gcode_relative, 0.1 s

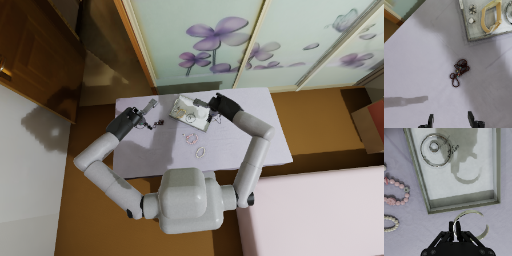R 493 -182 98, 1 2 -100, 75 -67 0, 4. L 493 261 116, 15 2 -99, -65 -75 -11, 69. Camera 44 -22 1285, 32 -2 -95, -9 -100 -1

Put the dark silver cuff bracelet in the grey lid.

T1 G91 G1 X10.5 Y4.9 Z-5.5 A-0.4 B-0.1 C1.4 S0.0
T2 G91 G1 X0.0 Y0.0 Z0.0 A0.0 B0.0 C0.0 S70.3
